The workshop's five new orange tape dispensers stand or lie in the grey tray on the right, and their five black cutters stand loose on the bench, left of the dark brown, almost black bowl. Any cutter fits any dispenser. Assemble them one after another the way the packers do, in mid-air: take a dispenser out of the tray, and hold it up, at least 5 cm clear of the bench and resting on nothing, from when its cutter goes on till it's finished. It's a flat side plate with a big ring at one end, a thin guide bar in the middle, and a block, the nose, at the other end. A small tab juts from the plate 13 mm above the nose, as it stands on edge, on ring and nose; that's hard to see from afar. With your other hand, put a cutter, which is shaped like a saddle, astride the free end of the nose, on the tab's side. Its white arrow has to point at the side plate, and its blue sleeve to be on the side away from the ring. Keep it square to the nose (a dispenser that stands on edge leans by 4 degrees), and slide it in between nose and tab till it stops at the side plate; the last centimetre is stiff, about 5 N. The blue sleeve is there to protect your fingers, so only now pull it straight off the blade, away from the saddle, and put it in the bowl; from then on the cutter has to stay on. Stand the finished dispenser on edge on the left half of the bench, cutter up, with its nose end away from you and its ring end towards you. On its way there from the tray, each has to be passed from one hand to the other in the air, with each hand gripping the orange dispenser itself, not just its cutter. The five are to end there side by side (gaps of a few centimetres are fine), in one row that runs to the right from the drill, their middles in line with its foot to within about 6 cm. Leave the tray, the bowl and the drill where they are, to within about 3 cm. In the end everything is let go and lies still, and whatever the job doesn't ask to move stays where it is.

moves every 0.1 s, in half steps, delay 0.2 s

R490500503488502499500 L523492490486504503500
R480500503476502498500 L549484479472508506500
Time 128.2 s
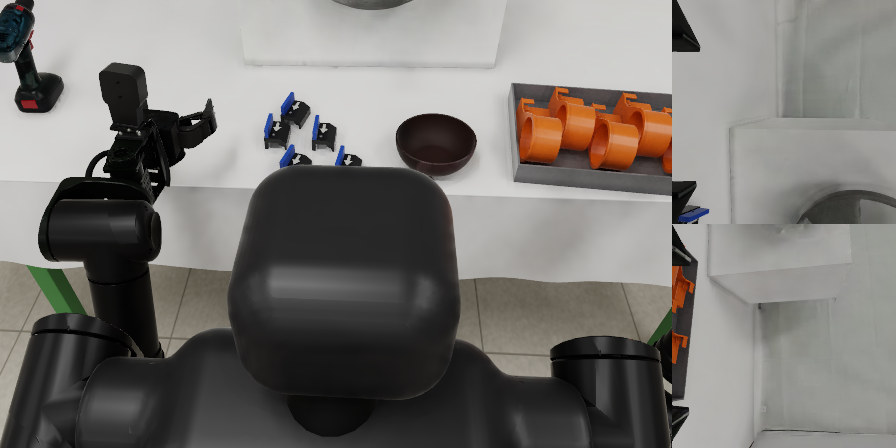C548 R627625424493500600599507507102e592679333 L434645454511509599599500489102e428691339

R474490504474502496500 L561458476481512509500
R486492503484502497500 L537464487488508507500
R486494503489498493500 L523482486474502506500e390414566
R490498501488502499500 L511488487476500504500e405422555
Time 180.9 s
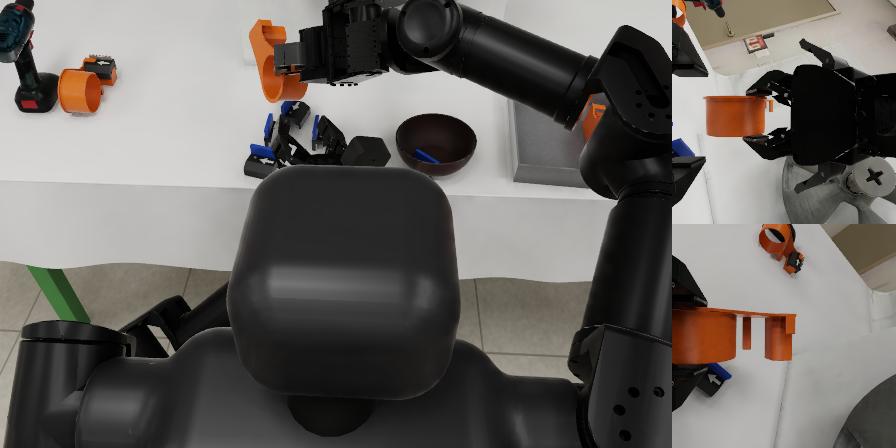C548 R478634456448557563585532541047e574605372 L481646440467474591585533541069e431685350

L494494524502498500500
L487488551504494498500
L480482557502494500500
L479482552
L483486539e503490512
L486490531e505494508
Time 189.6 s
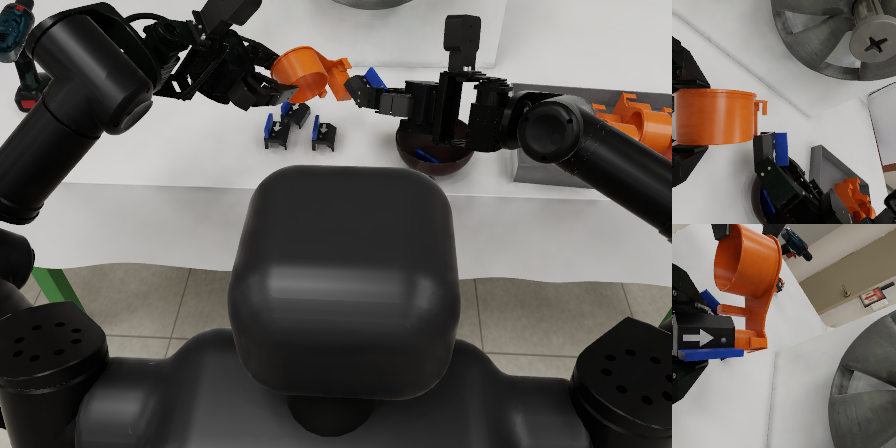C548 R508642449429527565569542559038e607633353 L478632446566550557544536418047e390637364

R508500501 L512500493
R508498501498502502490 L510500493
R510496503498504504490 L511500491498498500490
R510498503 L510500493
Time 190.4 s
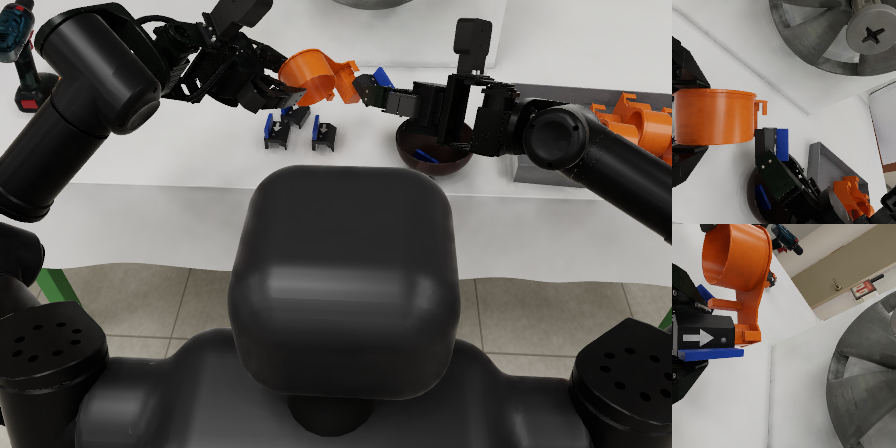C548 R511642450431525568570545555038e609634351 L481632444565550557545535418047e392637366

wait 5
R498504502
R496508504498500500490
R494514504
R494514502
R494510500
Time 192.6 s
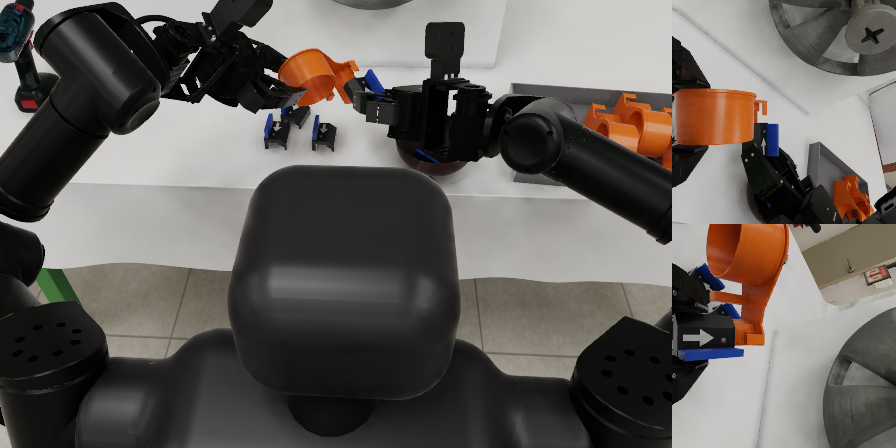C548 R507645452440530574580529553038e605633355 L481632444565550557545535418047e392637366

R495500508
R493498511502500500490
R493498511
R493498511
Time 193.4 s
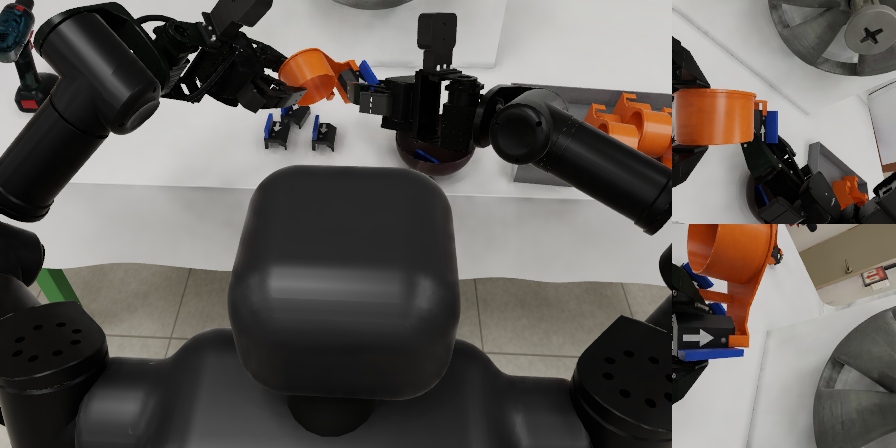C548 R505643456440529574579528554038e602632358 L481632444565550557545535418047e392637366

R495498508
R495498508
R495498510502498500490
R495498508
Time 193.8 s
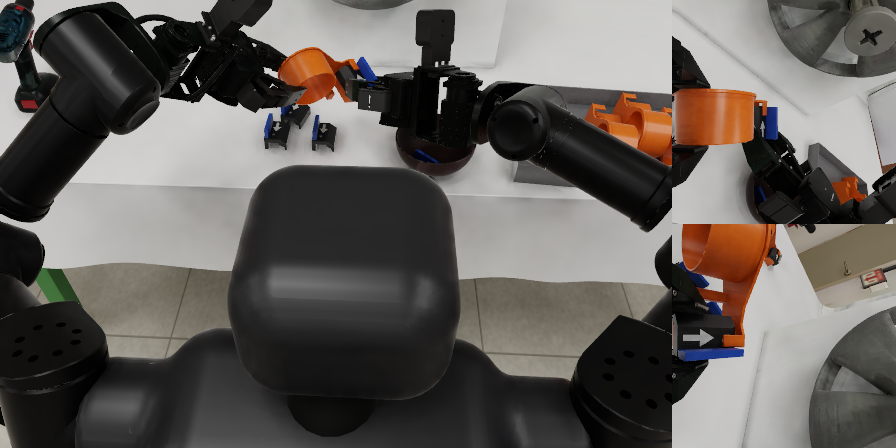C548 R504643457439528574579528555038e601632359 L480632444565550557545535418047e392637366

R495498508
R496498506
L502502498
L504502498
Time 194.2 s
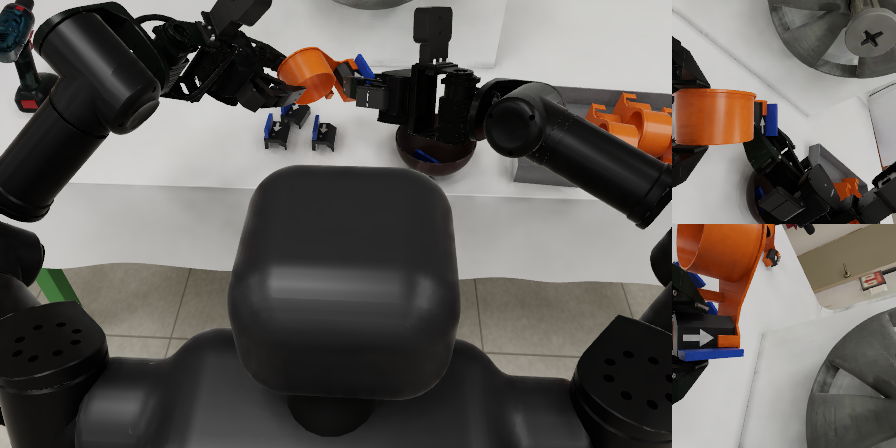C548 R504642458438528573578528556038e600632360 L480632445565550558546536418047e392637366

L504502498
L504502496
L504502496
L504502496
L504502496
R500500500498502500514 L504502496
R500500500498502500513 L504502496
R502500500500500500511 L504502496
hold
R506488498498502500500 L496500504
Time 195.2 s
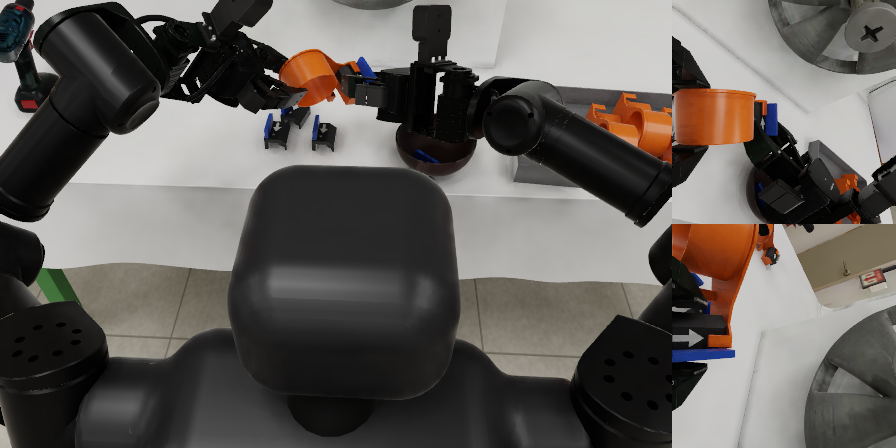C548 R503642459439528574579527555048e600631360 L481632444565550556545535417047e392637366

R514476497498506498500 L498500504
R520466499 Le492490497
R522468497 Le492488497
R522484504498500502487 L494498504
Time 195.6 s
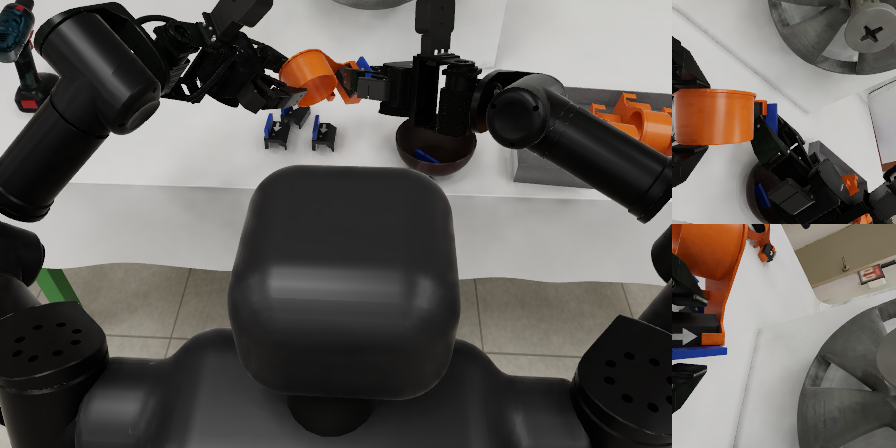C548 R505638459440529575580527553050e600630360 L481632444565550557545535418047e392637366

R523498514498500502487 L496498502
R513510511498500500470 L496498502
R504510506500500498477 L496498502
R498510500500498498469 L498498502
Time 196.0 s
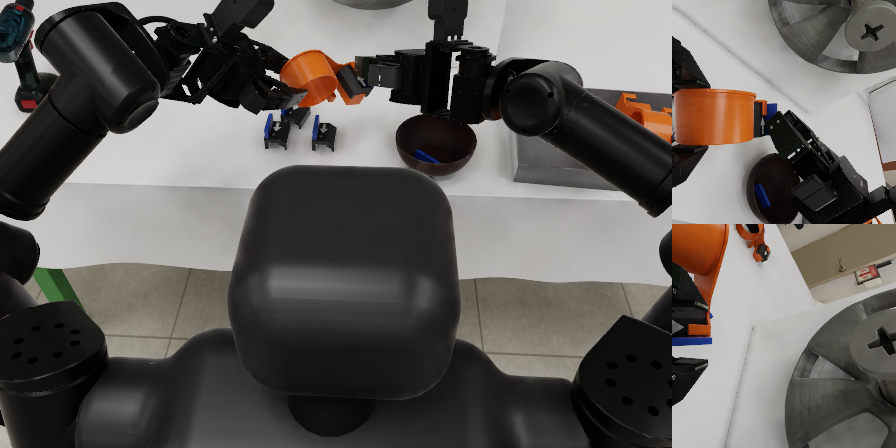C548 R509635460440528575580528553036e601628359 L481632444565550557545535418047e391636365

R496508498498498500479 L498498502
R498506498498500500490 L498498502
R498506498 L498498502
R496504500 L498498502
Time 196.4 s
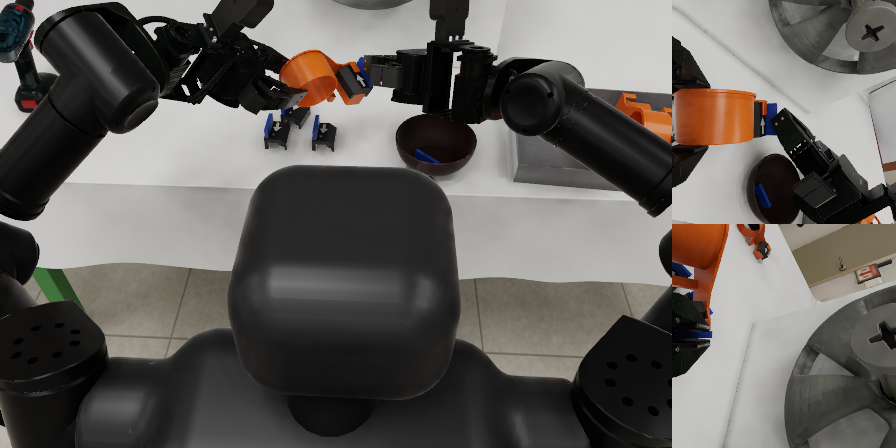C548 R509635461440528575580528553006e601628359 L481632444565550557545535418047e391636365

R494502502 Le494490496
R498498500 Le492488497
R502494498
R506486496
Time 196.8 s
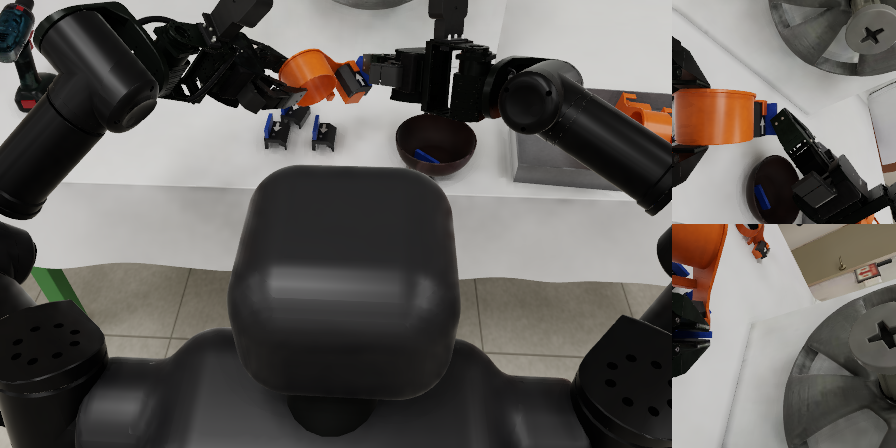C548 R509635462440528575580528553006e601628360 L481632444565550557545535418047e390635365

R510476495
R518464495
R522456493
R533470486500498494496e515490487 L471506510502492496490
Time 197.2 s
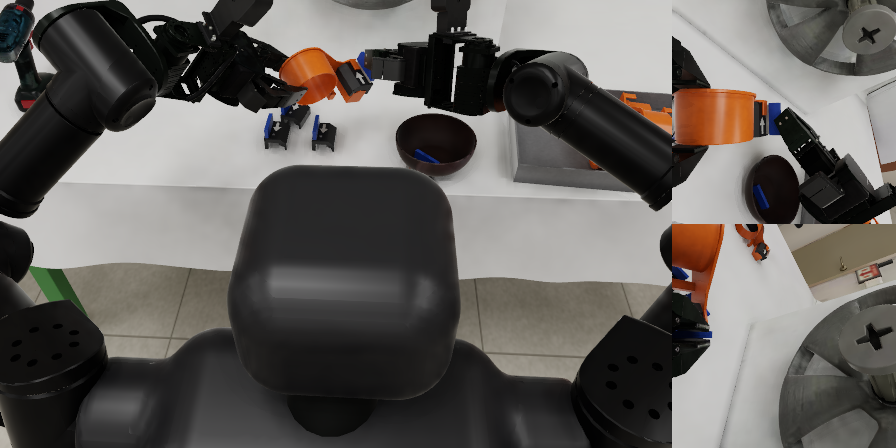C548 R510631461440529575580528554006e601626359 L481632444565550557545535418047e390635364

R541484479499496486496e519488483 L443510520503482492490
R545512479501494478496 L432512525503478492490
R543534479500492470496 L437510520501480490490
R543550481498492466496 L435510520501480490490
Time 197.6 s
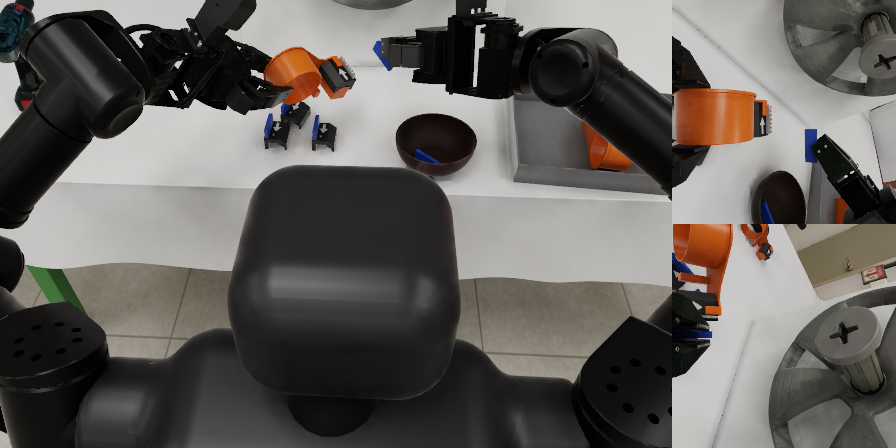C548 R517626458441533573580522555006e604623357 L473633447562547563553535423047e387637361

R541550481498490466496 L433512523503478490490
R541550479498490466496 L435512520503478490490
R541550479500492466496 L435514520501480490490
R541550479500490468496 L435510520503480490490
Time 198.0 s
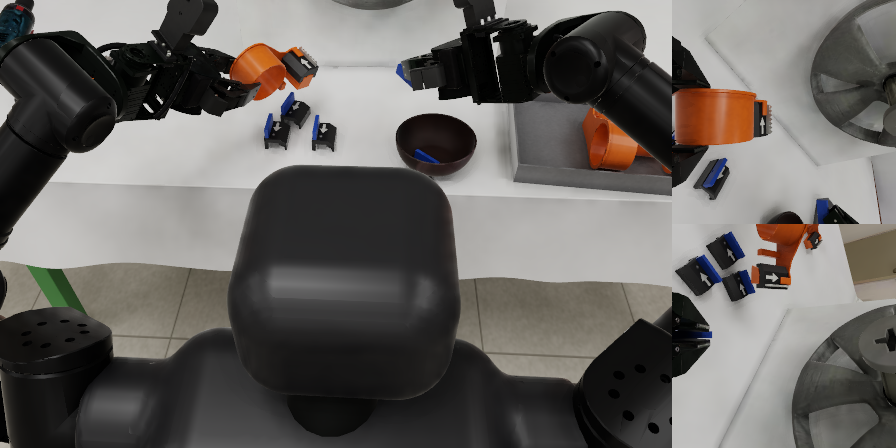C548 R526635454445547569580503561006e607619354 L460636452554542573567532433047e382641355

R541550479498490468496 L431512523503478490490
R539554481498492470496 L431514523501478490490
R533556482498492474496 L431514523501478490490e497526480
R525564486497496480496e506522496 L433512523503478490490e499528482
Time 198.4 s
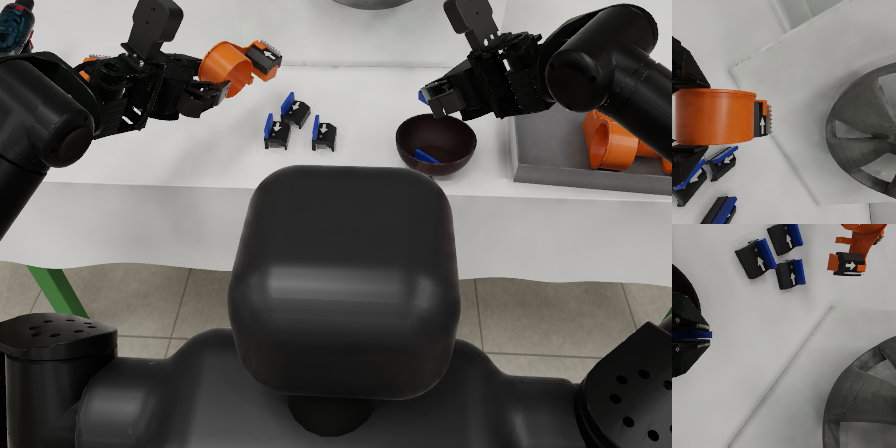C548 R534644451453559566574485566006e609617352 L446638457545537581578528444047e378645349

R515566491499498488496e506532498 L433512523503478490490
R503564492 L433512523501478490490
R501560492 L431512523501478490490
R502538494498500498515 L431512523503478490490
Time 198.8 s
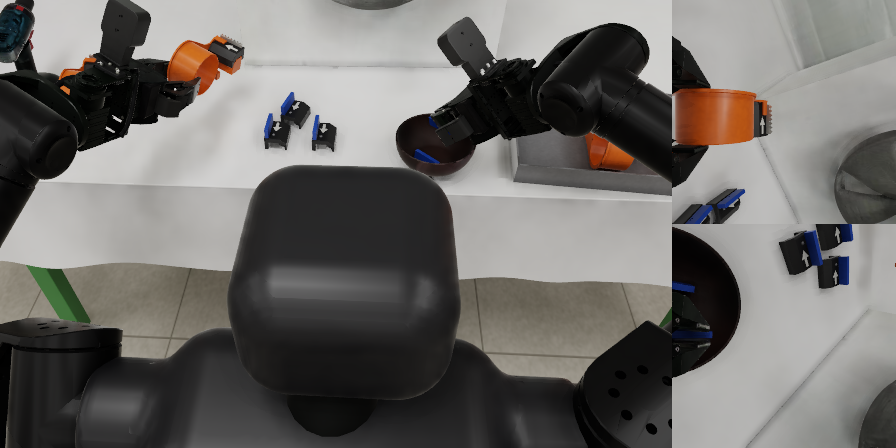C548 R538656449459564565570476568006e610620351 L433641461534533588588523458047e377650344

R502518494498500498515 L433514523503478490490
R502504498498500498511 L433514523501480490490
R502504496 L433512523501480490490
R500486498 L431510523503478490490e514526499
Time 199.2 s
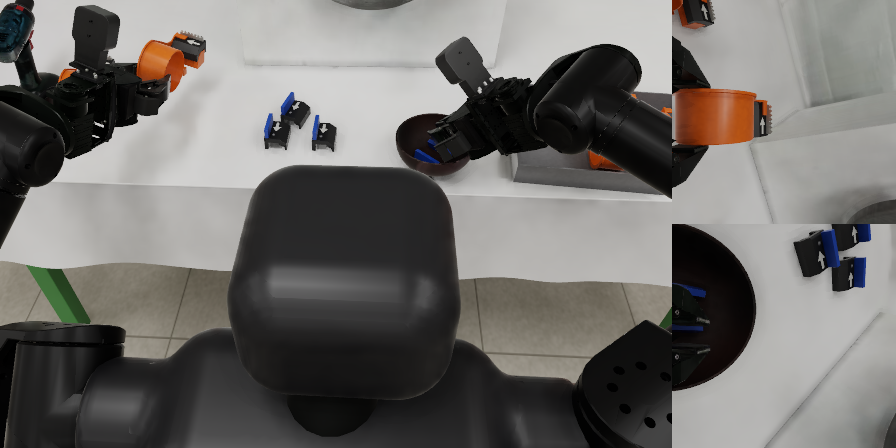C548 R539662449459564565569476568017e611623350 L419643466521529593595518473047e377653342

R498472496 L433512523503478490490e516528501
R496460498 L445514520501482492490
R498462498 L455514517502486494490
R500462498 L469514514502492496490
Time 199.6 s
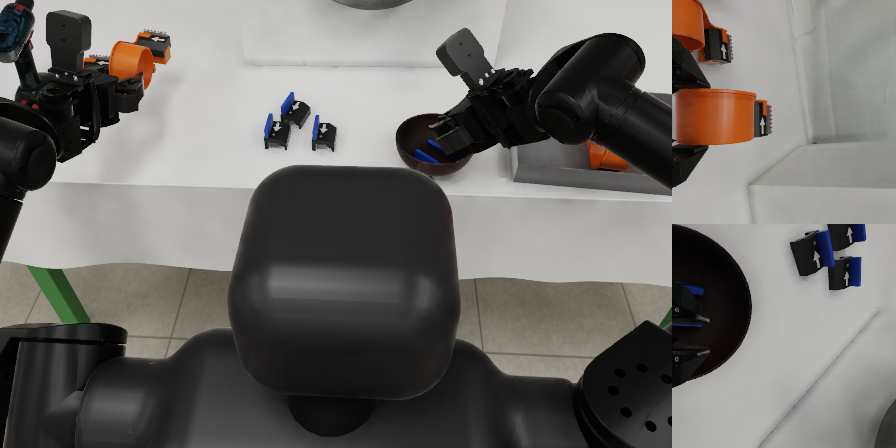C548 R539658449460565564569476568018e610621351 L405646471509527596599511487047e379657341

R498464498 L477518512502494496490
R498478498 L486512507
R498494498e498508502 L490512505
R500504496e500512502 L488510507
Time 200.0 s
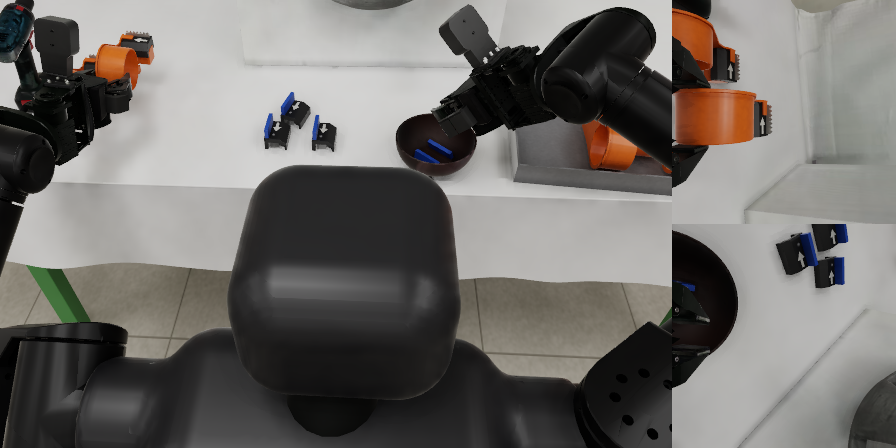C548 R539650449460565565569476568018e609618351 L399649473504526596599509493047e380659341

R498504496 L490514507500498500490
R498504496 L494514506
R498506496 L498506504
R498506496 L498506504
